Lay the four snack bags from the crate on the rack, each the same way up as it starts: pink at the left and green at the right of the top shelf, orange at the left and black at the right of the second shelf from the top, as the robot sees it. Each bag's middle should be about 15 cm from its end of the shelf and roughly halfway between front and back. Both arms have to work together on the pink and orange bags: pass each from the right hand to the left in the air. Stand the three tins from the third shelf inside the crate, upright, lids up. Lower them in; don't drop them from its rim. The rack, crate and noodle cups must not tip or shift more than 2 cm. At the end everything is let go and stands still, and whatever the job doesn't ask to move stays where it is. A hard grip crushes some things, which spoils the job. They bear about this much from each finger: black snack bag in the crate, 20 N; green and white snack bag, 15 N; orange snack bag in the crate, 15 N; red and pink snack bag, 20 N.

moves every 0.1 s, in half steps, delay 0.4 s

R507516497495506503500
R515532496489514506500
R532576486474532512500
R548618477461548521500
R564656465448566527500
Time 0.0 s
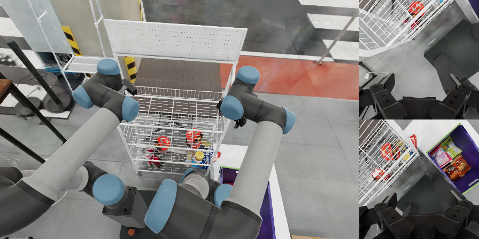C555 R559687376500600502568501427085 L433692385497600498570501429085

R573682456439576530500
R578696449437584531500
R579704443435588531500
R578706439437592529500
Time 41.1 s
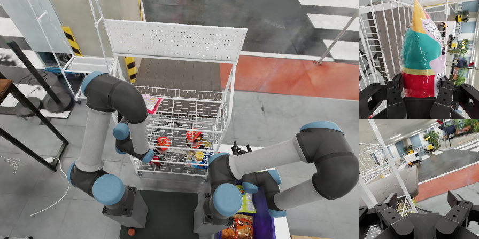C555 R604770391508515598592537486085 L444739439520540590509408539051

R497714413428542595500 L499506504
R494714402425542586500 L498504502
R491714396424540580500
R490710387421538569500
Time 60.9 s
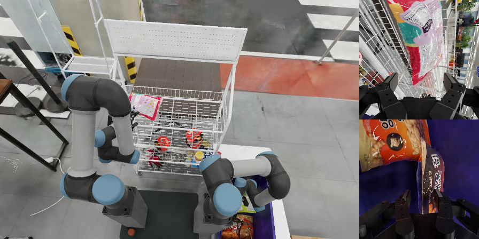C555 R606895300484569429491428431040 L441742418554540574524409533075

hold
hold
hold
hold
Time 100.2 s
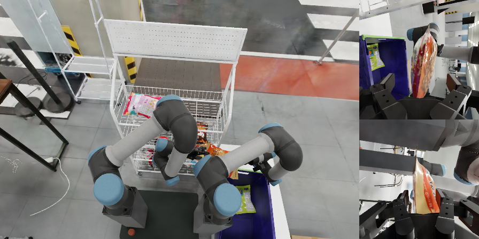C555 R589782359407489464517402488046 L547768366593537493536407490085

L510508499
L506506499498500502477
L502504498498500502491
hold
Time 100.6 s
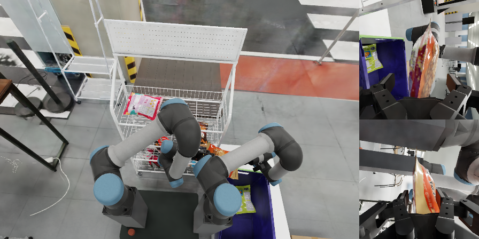C555 R589782359407489464517402488046 L553770365593537493536407490079

hold
hold
hold
hold
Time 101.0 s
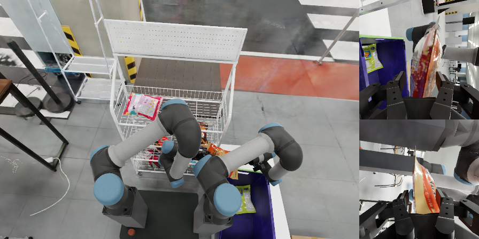C555 R589782359408489464516402488046 L554771365593537493537407491050

hold
hold
L500500502
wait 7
L500500500500500500506
L500500500500500500506
hold
hold
L500500498500500500495
L500500498500500500493
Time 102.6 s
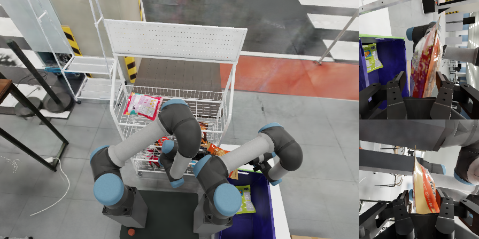C555 R589782359407489464516402488046 L554771365592537493537407491050

L500500498500500500493
L500500500500500500493
hold
hold
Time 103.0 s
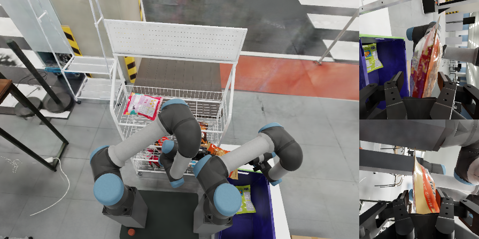C555 R589782359407489464516402488046 L554771365592537493537407491056

hold
hold
L500500498500500500505
L500500498500500500505
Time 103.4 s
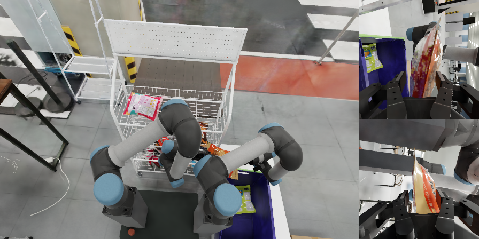C555 R589782359407489464516402488046 L554771365592537493537407491050

L500500500500500500496
hold
L500500500500500500495
L500500500500500500494
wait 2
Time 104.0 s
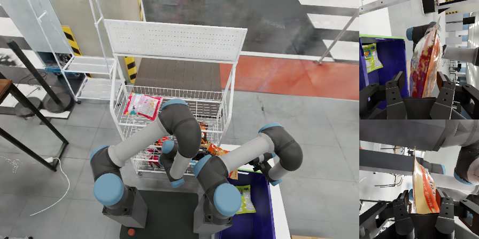C555 R589782359407489464516402488046 L554771365593537493537407491054

hold
hold
hold
hold
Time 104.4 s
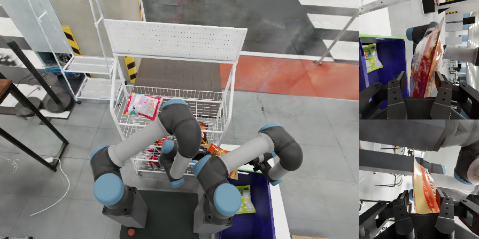C555 R589782359407489464516402488046 L554771365593537493537407491048

L500500500500500500506
L500500500500500500506
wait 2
L500500500500500500495
L500500500500500500493
L500500500500500500493
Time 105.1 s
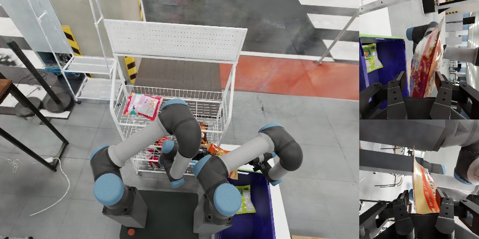C555 R589782359407489464516402488046 L554771365593537493537407491051

L500500500500500500493
hold
hold
hold
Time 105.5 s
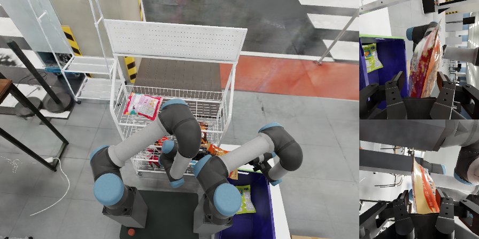C555 R589782359407489464516402488046 L554771365593537493537407491052

hold
L500500500500500500506
L500500500500500500506
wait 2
L500500500500500500495
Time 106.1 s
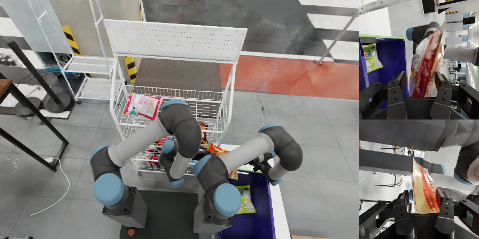C555 R589782359407489464516402488046 L554771365593537493537407491047

L500500500500500500493
L500500500500500500493
L500500500500500500493
hold
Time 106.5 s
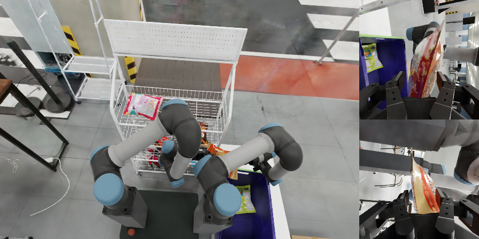C555 R589782359407489464516402488046 L554771365593537493537407491053

hold
hold
hold
L500500500500500500506
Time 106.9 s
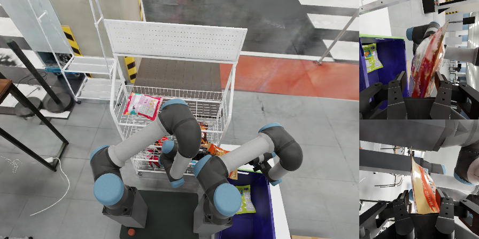C555 R589782359407489464516402488046 L554771365593537493537407491047

L500500500500500500506
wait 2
L500500500500500500495
L500500500500500500493
L500500500500500500493
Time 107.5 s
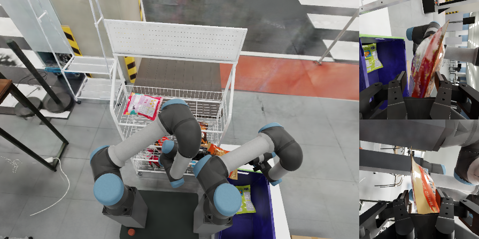C555 R589782359407489464516402488046 L554771365593537493537407491049

L500500500500500500493
hold
hold
hold
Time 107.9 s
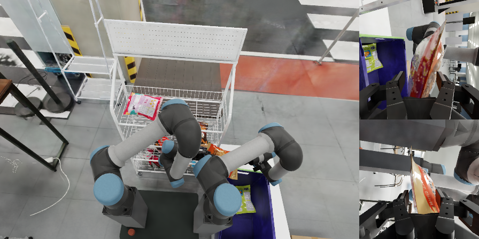C555 R589782359407489464516402488046 L554771365593537493537407491050

hold
L500500500500500500506
L500500500500500500506
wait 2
L500500500500500500495
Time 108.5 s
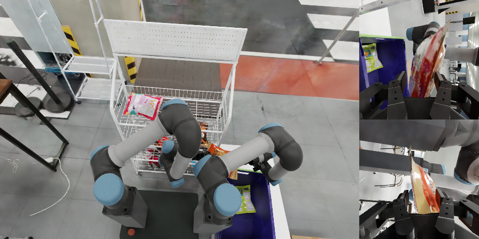C555 R589782359407489464516402488046 L554771365593537493537407491046

L500500500500500500493
L500500500500500500493
L500500500500500500493
hold
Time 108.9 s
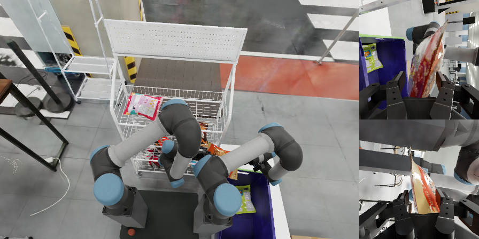C555 R589782359407489464516402488046 L554771365593537493537407491052

hold
hold
hold
L500500500500500500505
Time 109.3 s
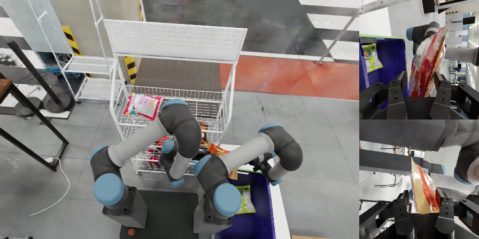C555 R589782359407489464516402488046 L554771365593537493537407491045

L500500500500500500505
L500500500500500500496
hold
L500500500500500500495
L500500500500500500494
hold
